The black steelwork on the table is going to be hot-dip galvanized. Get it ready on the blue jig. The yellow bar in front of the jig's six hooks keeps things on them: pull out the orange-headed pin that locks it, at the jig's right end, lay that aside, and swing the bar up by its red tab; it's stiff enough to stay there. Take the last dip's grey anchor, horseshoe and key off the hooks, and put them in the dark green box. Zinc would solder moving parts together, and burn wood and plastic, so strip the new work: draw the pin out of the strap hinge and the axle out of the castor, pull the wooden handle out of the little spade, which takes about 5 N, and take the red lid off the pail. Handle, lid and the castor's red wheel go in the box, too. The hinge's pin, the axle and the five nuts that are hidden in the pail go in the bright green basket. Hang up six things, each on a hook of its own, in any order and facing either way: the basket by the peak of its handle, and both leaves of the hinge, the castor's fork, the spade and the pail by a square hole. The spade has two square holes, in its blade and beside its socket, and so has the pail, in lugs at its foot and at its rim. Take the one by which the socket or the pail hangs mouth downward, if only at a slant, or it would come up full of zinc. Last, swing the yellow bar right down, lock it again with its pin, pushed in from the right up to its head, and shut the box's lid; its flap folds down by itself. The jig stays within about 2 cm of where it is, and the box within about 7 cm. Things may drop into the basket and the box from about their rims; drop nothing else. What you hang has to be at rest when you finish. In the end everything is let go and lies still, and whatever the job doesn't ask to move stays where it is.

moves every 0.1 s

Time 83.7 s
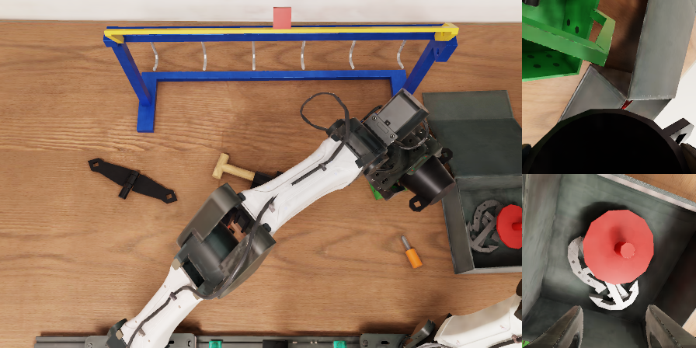C570 R628693299501600500537500407041 L575693318569572505559440554086

L464482502544514517490
L458498503542516522490
L455511504541517527490
L456512504540518529490
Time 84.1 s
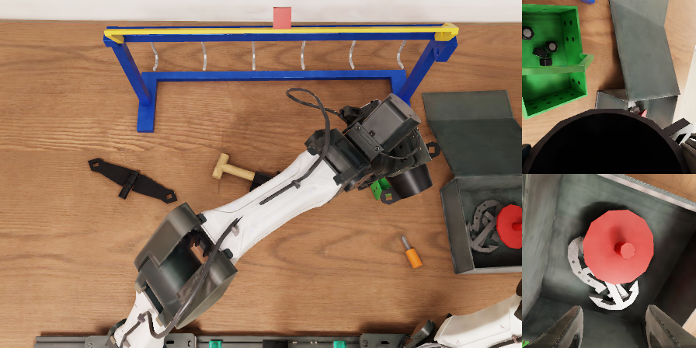C570 R628693299501600500537500407041 L562682320561573531574434512086

L457509504539519531490
L457505504538519532490
L456504506536519535490
L454506508534518538490
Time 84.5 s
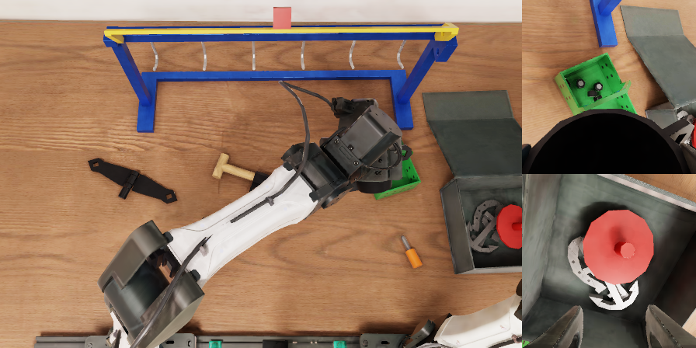C570 R628693299501600500537500407041 L550679322550573547586453481086

L454508509532517541490
L453510510530516543490
L452511512528516545490
L450511514526515546490
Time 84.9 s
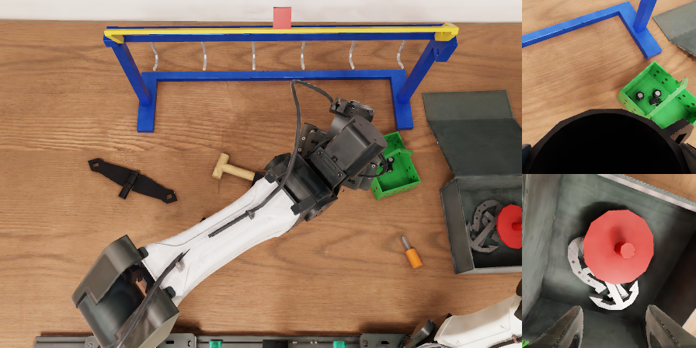C570 R628693299501600500537500407041 L536677325532569564590499456086

L449512515523515549490
L447512517521513551490
L445513519518512552490
L445514519516511554490
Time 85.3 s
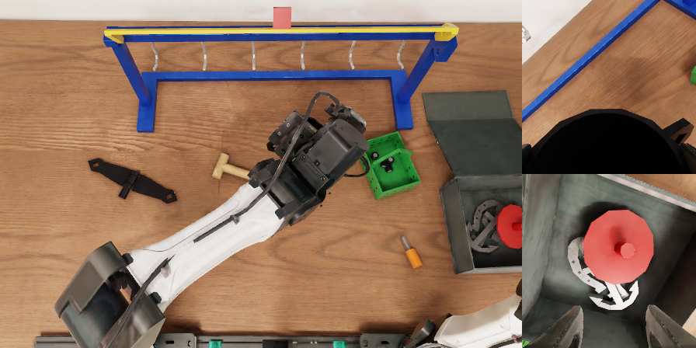C570 R628693299501600500537500407041 L523676330515563576574544449086

L445515519512510555490
L444516519510509557490
L444517519506508557490
L443518519504507558490
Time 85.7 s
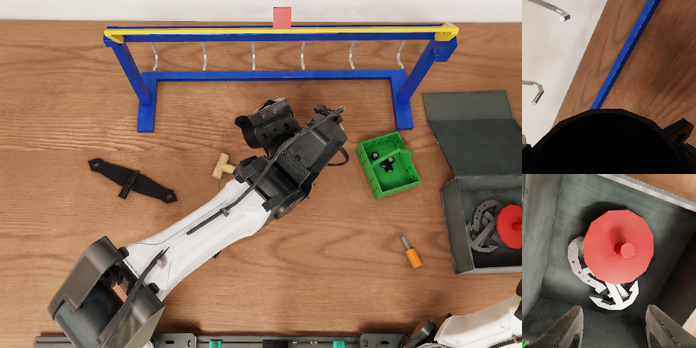C570 R628693299501600500537500407041 L510677336497556583546575451086

L443519519500505559490
L443522519497504560490
L444527519493502561490
L444534519488501562490
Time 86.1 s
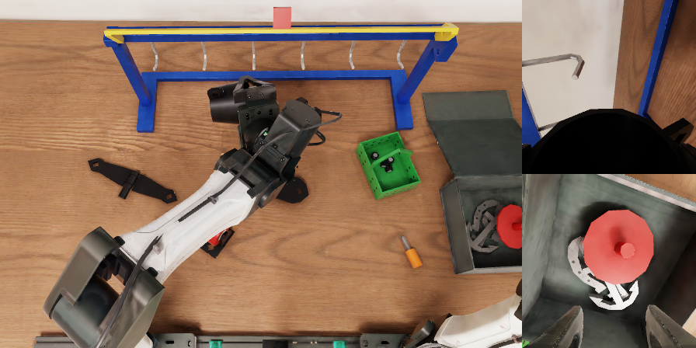C570 R628693299501600500537500407041 L495674345477543587506590457086

L448542517484499559490
L451544515482498556490
L463543515484500544490
L473544516485501535490
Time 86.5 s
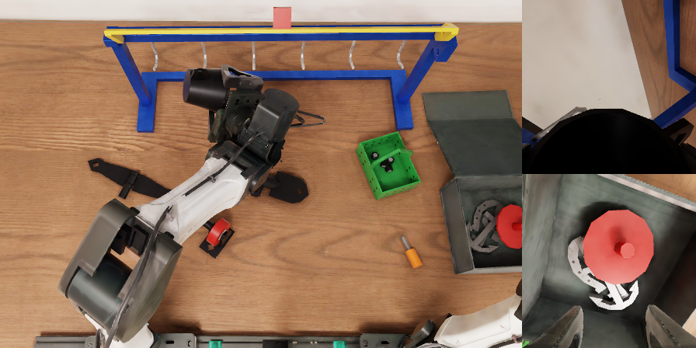C570 R628693299501600500537500407041 L482678353459533585469582453086

L483542512486502526490
L487542511487502519490
L488540509488502513490
L489539508488502509490
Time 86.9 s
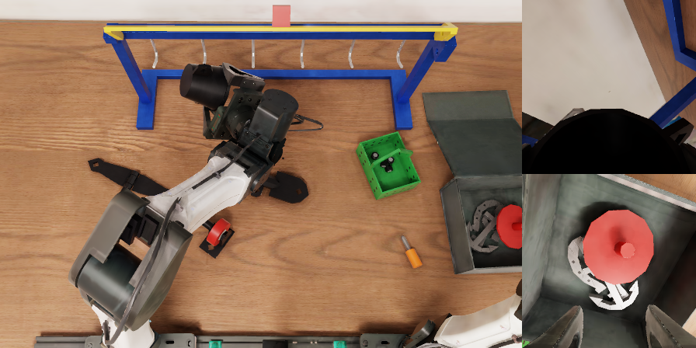C570 R628693299501600500537500407041 L480679355454528584455575451086

L489539507489502507490
L490539507489502506490
L490539506489502506490
L490538506490501505490
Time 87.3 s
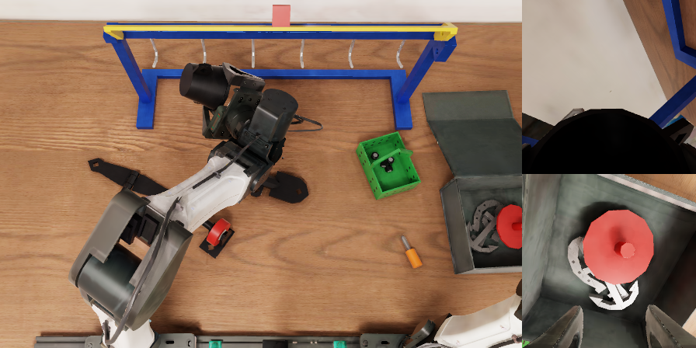C570 R628693299501600500537500407041 L480679356454528584454574451086

L490539506490501505490
L490539506490501505490
L490539506490501505490
L490539506490501505490
L490539506490501505490
L490539506490501505490
L490539506490501505490
L490539506490501505490
L492539501490502505490
L494540495490502505490
L494542488489502506490
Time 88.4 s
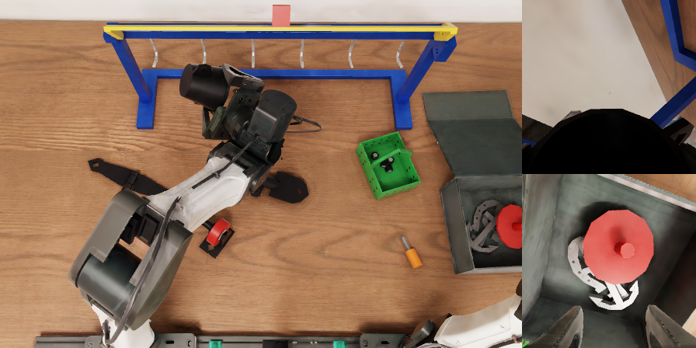C570 R628693299501600500537500407041 L480680356455528585454574451086

L494542480488501506490
L493543482488500507490
L490541486488499506490
L490536491489499505490
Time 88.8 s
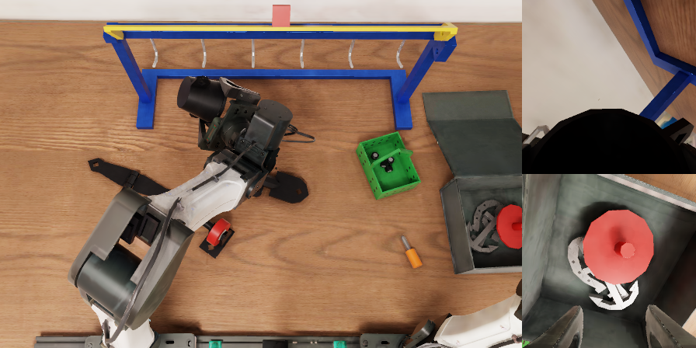C570 R628693299501600500537500407041 L478687352455534582452568445086

L492536491490499505490
L493532493491499505490
L493531492492499505490
L494530493492499505490
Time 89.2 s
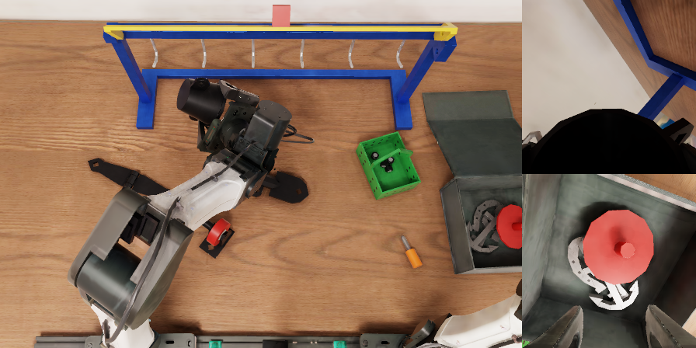C570 R628693299501600500537500407041 L477689352455536582452567444086

L494529493493499505490
L494529493493499506490
L494529493493499506490
L494529493493499506490
L494528493493499506490
L494529493493499506490
L494528493493499506490
L494529493493499506490
L494529493493499506490
L494529493493499506490
L493529493493499506490
L494529493493499506490
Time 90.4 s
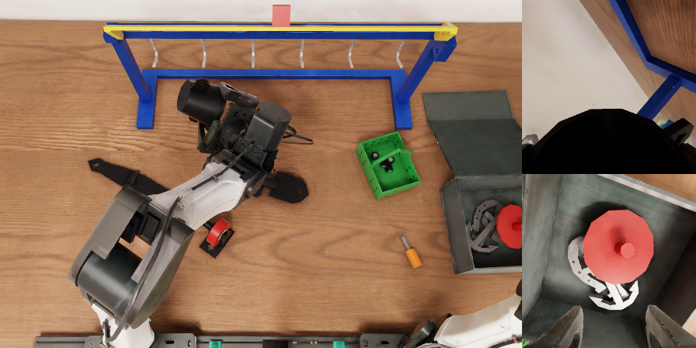C570 R628693299501600500537500407041 L477690351455537581451566443086

L494525494494499505490
L495520495495499505490
L495519495495499505490
L495519495495499504490
L495519495495499504490
L495519496495499504490
L495519495495499504490
L495519495495499505490
L495519495495499504490
L495519495495499504490
L495519495495499504490
L495519495495499504490
L496519495495499504490
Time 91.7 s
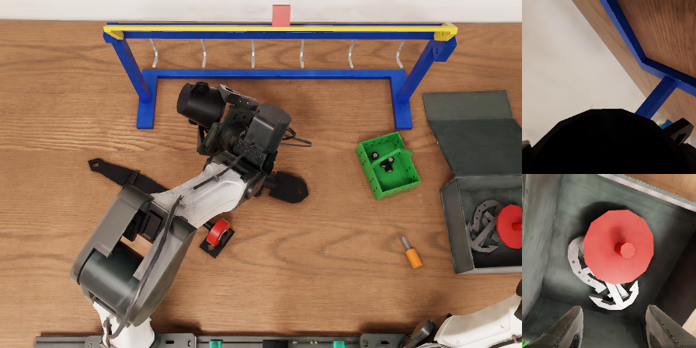C570 R628693299501600500537500407041 L477692351454538581451565442086

L496517496496499504490
L497511497497499503490
L497506498
L498505499
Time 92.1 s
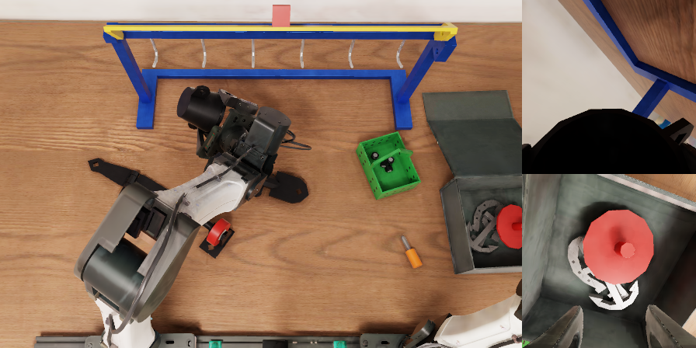C570 R628693299501600500537500407041 L476695350454539580450563441086

L498505499
L498503502500499501490
L499500506
L500496511502500500490
L502492517503501500490
L505487521505502499490
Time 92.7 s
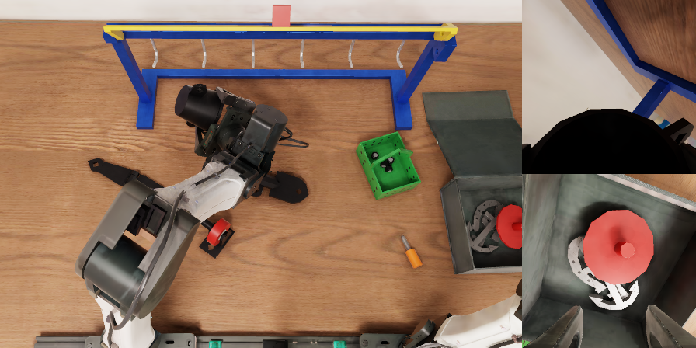C570 R628693299501600500537500407041 L475695352453538580451564441086

L506485523505502499490
L507486521504503499490
L507488518503502500490
L506491513
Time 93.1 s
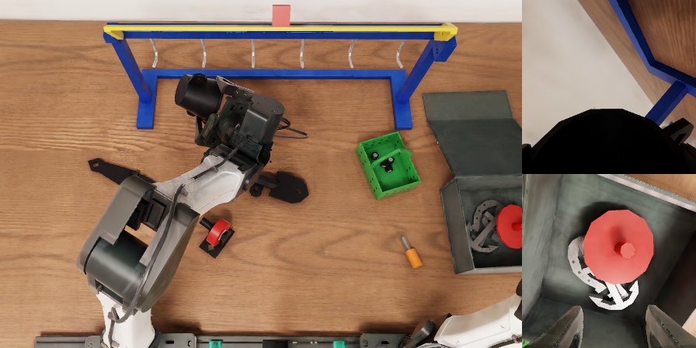C570 R628693299501600500537500407041 L475692357455536582451567444086

L506493510
L506493508
L505493508
L505493508
L506493508
L506493508
L505493508
L506493508
L505493508
L505493508
L506493508
L506493508
L506493508
L506493508
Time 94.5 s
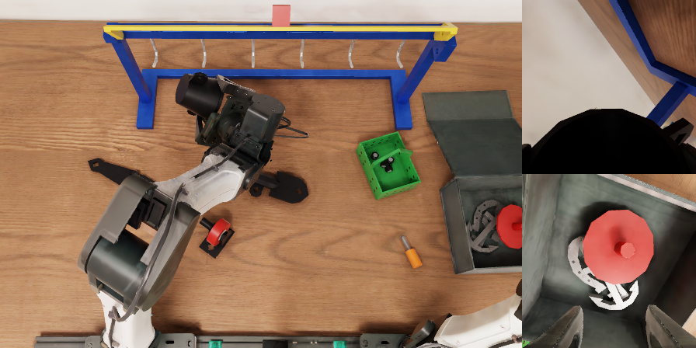C570 R628693299501600500537500407041 L476692357455536582451566444086

L505493508
L504494506
L503496503
L502498503
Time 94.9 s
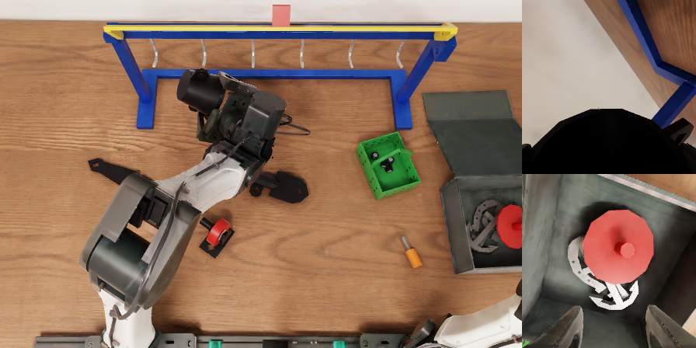C570 R628693299501600500537500407041 L476691358455535582450567445086

L502498503
L502498502
L502498502
L502498502
L502498502
L502498502
L502498502
L502498502
L501499501
